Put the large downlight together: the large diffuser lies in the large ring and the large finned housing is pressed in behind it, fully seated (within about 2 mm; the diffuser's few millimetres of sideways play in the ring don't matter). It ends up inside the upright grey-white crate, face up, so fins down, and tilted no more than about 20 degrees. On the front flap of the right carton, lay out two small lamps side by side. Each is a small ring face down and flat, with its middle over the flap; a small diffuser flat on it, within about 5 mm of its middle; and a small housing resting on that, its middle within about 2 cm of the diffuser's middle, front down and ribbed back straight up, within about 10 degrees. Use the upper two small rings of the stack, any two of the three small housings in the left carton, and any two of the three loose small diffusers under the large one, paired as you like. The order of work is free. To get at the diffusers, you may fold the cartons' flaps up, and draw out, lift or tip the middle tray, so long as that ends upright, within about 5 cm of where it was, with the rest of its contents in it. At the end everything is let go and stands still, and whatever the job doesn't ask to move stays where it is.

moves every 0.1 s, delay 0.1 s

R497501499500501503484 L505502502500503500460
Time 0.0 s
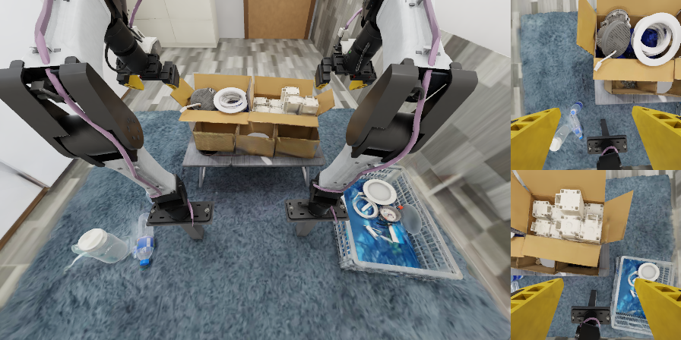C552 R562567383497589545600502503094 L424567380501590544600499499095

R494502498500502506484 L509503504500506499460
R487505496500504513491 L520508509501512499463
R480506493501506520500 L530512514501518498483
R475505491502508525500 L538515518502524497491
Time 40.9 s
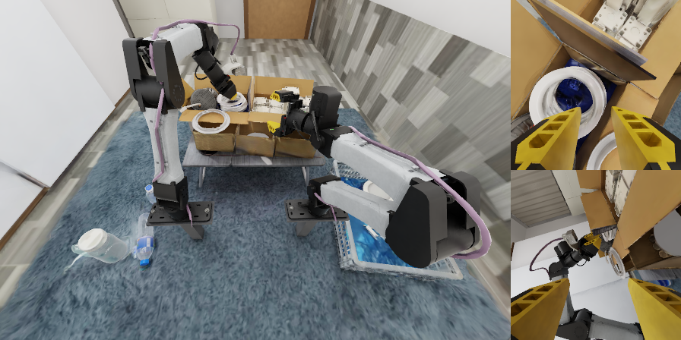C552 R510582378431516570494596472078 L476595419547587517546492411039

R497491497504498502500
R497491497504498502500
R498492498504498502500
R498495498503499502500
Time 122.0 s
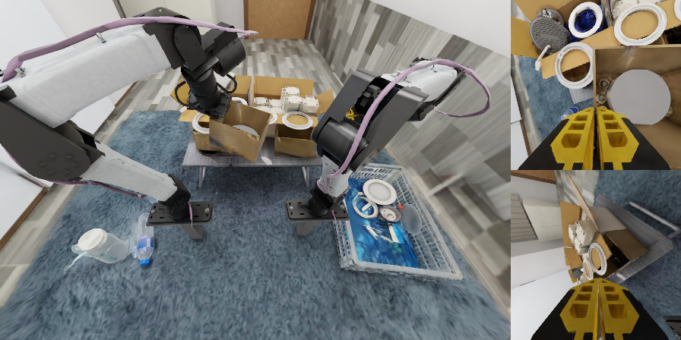C552 R569581369459557571528582450000 L469576361498585552592522467004

L491458521510512508498
L490455523512513508498
L489454523512514509498
L491458520511512508498
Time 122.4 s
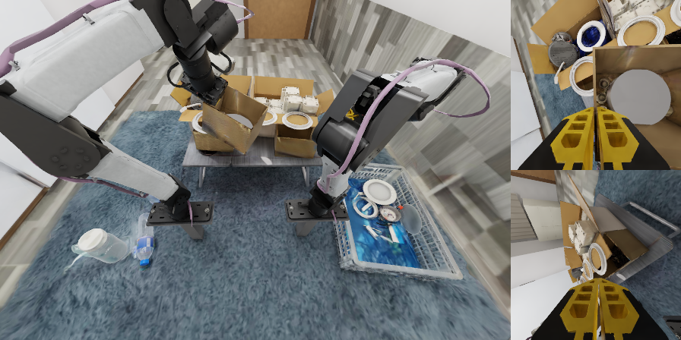C552 R569581369459557571528582450000 L466567367496583556585532458004

L491455522511513508498
L491453523511514509498
L492458520510512507498
L494457522511514507498
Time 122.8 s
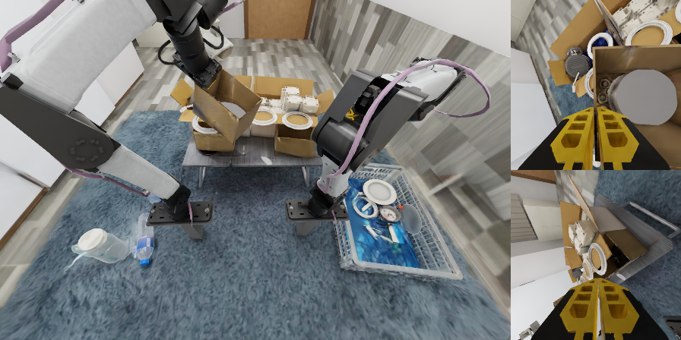C552 R569581369459557571528582450000 L462557374494579561576543452004

L494456524512516508498
L496462520511513506498
R492498501 L499463525513513506498
R483496502501500501500 L503464529514514506498
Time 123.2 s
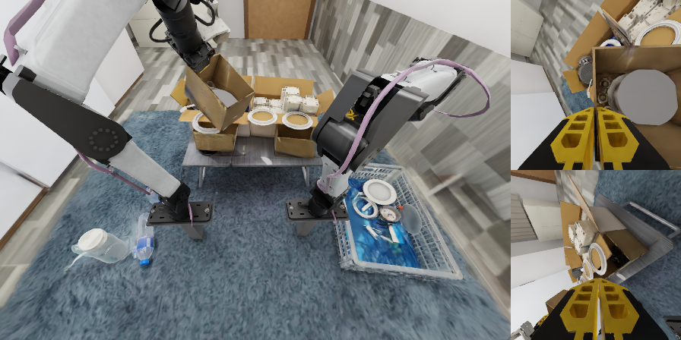C552 R569581369459557571528582450000 L460550380494576565566552446004

R470493503 L504462534516514505498
R462492503502501502500 L505460536518513503498
R460492505501503503500 L506460532518513502498
R463493506500505504500 L506458531519512502498
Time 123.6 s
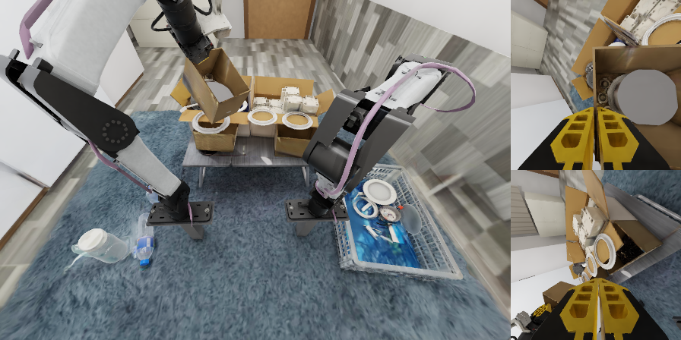C552 R558578370457555572530584454000 L459547388494573568555559441004

R466494509500506503500 L506457531519512502498
R470494511500508503500 L506457531519511502498
R483496512499509502500 L506460525518509500498
R485494514500511502500 L506460524518509500498
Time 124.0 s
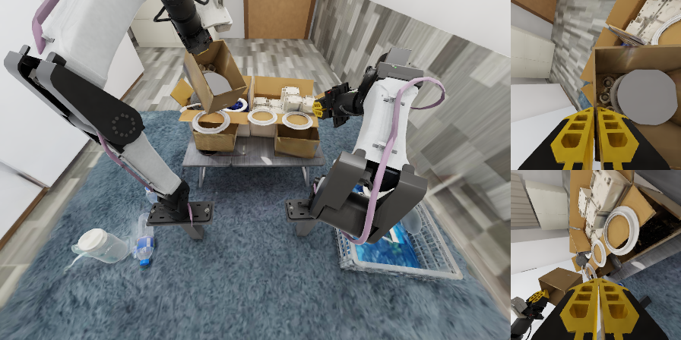C552 R541575369452552570530585458000 L459543395497569573545566440004

R482493517501511501500 L505458525518509500498
R473492516502509501500 L504455529519510501498
R483491516503511501500 L505457525518508500498
R487490519504514501500 L505456524519509500498
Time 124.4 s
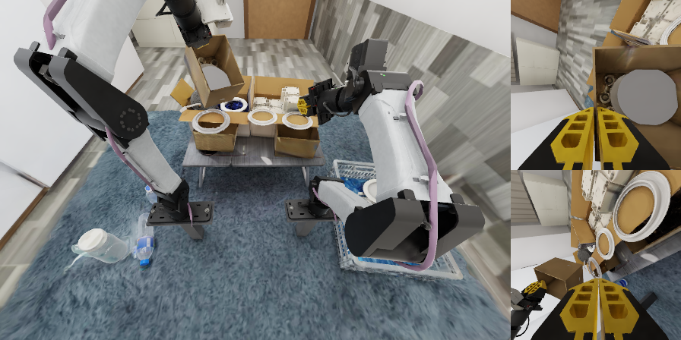C552 R530573369449552568530585458000 L459541401499565576538570440004

R484489520505514501500 L505454524519510500498
R473487519506511501500 L504451527521510501498
R482488519506512501500 L504453524520508500498
R484487523506514501500 L505454523520509500498
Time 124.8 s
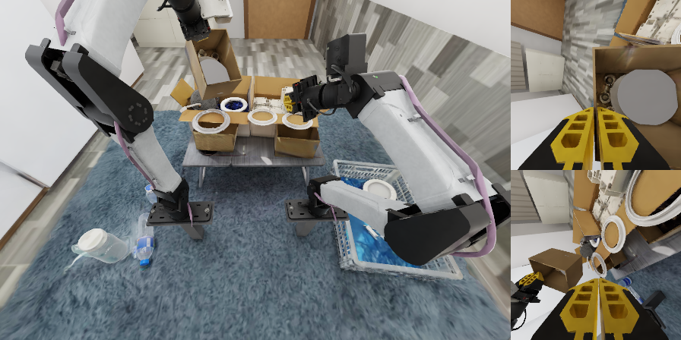C552 R519571369448551568529586458000 L459538407502562579531574441003

R481483523507514502500 L505453523520510501498
R471478521508512503500 L504450526522510501498
R478475520509511504500 L504451521521509500498
R479472521510512505500 L504453519522508500498
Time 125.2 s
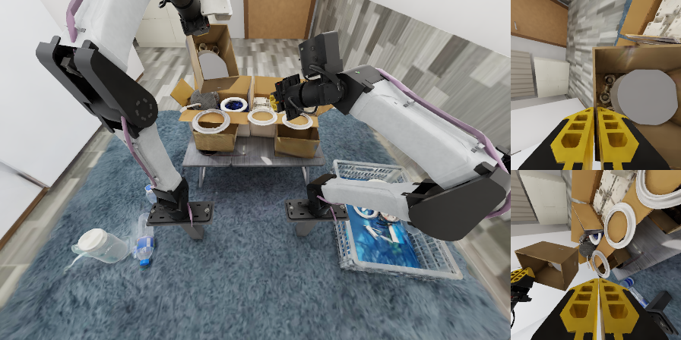C552 R509571371450553568530585456000 L459536413505558581524578442003

R476472521510512505500 L503454516522508500498
R467472519510510505500 L502455517523509501498
R475473517509509505500 L501458514521507500498
R476476519509511506500 L501460511522507500498
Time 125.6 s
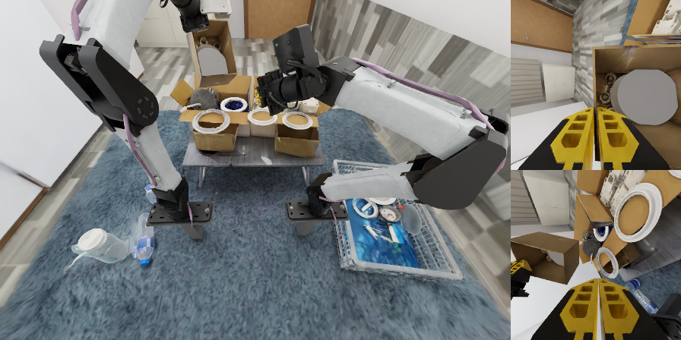C552 R498569374452552570529585457000 L459535418508554584518582446003

R473476520509511506500 L500458509524507500498
R464476520510511506500 L499457508525507500498
R473479518509510506500 L499450504525506499498
R476480519509511507500 L498444504528507499498
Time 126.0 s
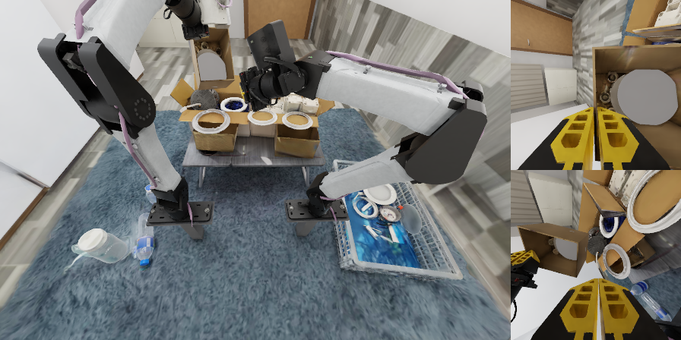C552 R487567377453550573528587459000 L458540422509553585513584447003

R478479519509511507500 L499442503530508499498
R475479518509510507500 L498444503530507500498
R476482516508509506500 L498445504530507501498
R482483515507509506500 L499443505530508501498
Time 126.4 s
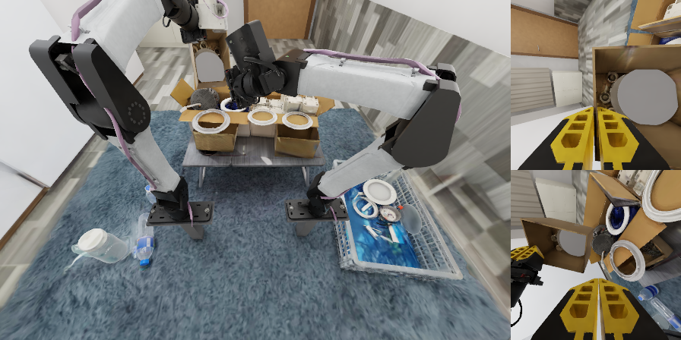C552 R478566380455547577525589461000 L457541423512546588509588453003

R486482514507508506500 L499442504530508500498
R488483512507508506500 L499440502529507500498
R490485511506507505500 L500439500529507500498
R491486510506507505500 L501438498528507500498
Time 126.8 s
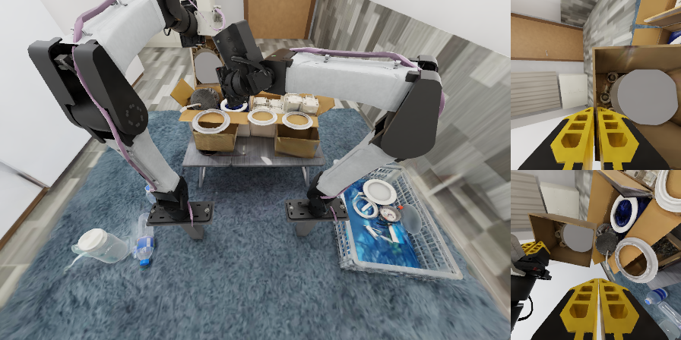C552 R473565382457544579523590462000 L455543427515540590505591459003

R494486509505506504500 L502438496526506499498
R495487509505506504500 L502438495526505499498
R494487509505506504500 L502439494526505500498
R493488508505506504500 L501440494524504500498
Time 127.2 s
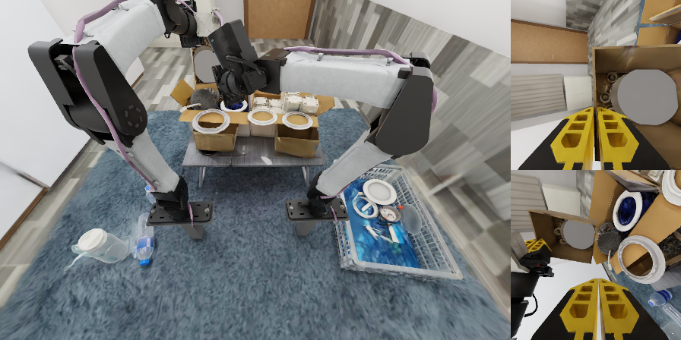C552 R471565382457543580522590463000 L455542428517536592503593463003

R493489508505506504500 L500440493523504499498
R496488507505505504500 L501439492522503499498
R499488507505505504500 L501440492522503498498
R500488507505505504500 L502442492521503499498
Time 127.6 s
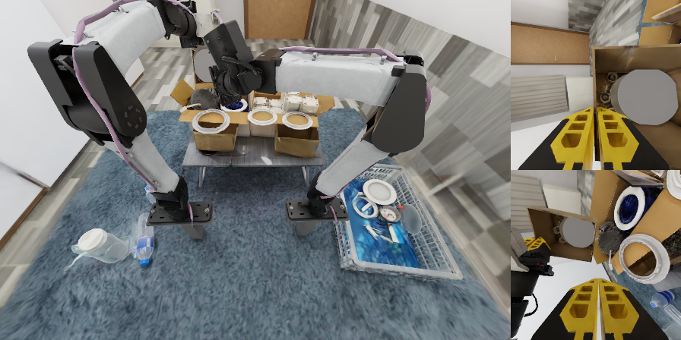C552 R469565383458543580521590463000 L455542428518534592502594465003

R500488507504505504500 L502441492521503498498
R500489507504505503500 L501442492521503498498
R500489507504505503500 L502442491521503498498
R500489507504505503500 L501442491521503498498
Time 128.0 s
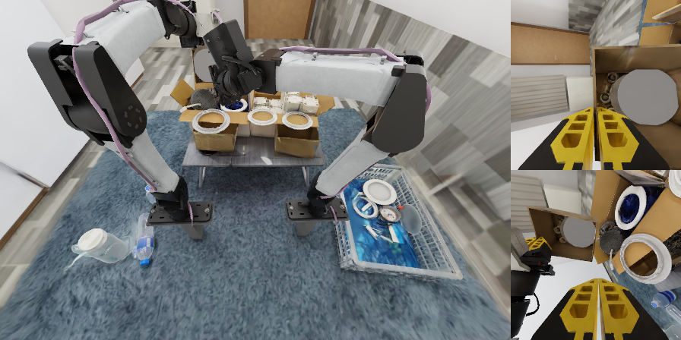C552 R469564383457542580521591464000 L455542428518534592502594465003

R501490506504505503500 L501442491521503498498
R501491506504505503500 L501443491521503499498
R501491506504505503500 L501443491521503499498
R501491506504505503500 L501443491521503499498
R501491506504505503500 L501442491521503498498
R501491506504505503500 L501442491521503498498
R500492506503505502500 L501442491521503498498
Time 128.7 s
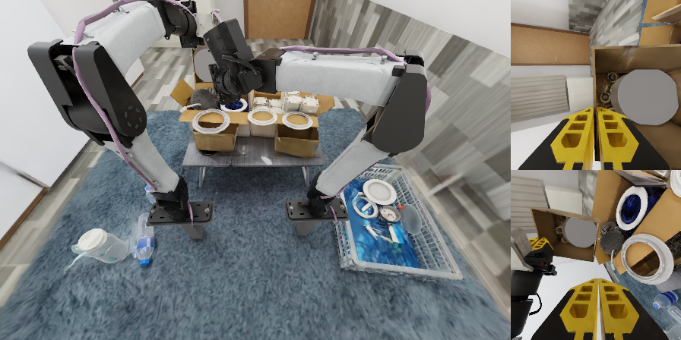C552 R469563383458541581520591464000 L455542429518533592502594466003

R499495504502503502500 L501442491520502498498
R499497502 L501442491520502498498
R500498501 L501443491520502498498
L500442491520502498498
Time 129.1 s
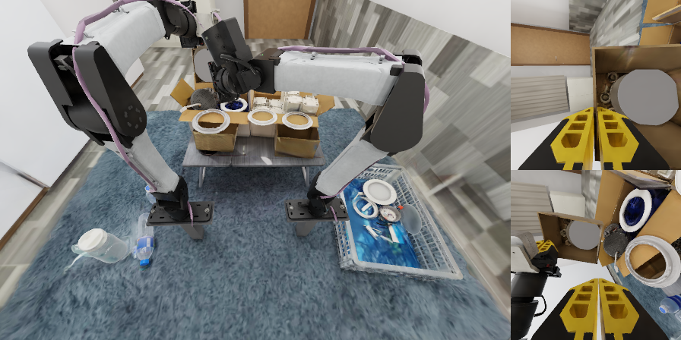C552 R469562384460538583517592466000 L455542429518533593502594466003

L501442491520502498498
L501442491520502498498
L500442491520502498498
L500442491520502498498
L501442491520502498498
L501442491520502498498
L500442491520502498498
R498502503502499501500 L501442489522502499498
R497503506503498502500 L502441487523502500498
R493509514506495504500 L504440483527503501498
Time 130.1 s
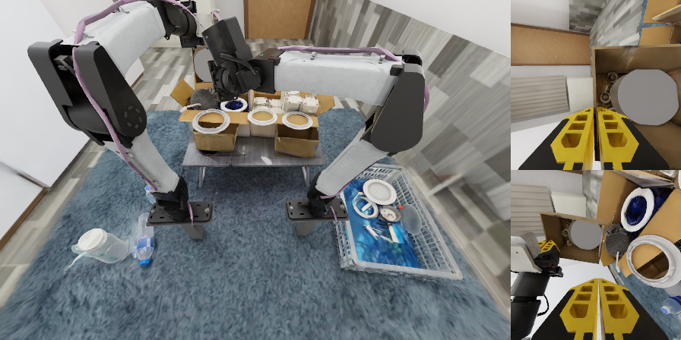C552 R469561385459537584515593467000 L455542428518533593502594466003

R489515518508493505500 L505438481529502501498
R490513516508493504500 L503436483528502501498
R487508514508491505500 L504433484529502501498
R485503512508490506500 L504432485529502501498
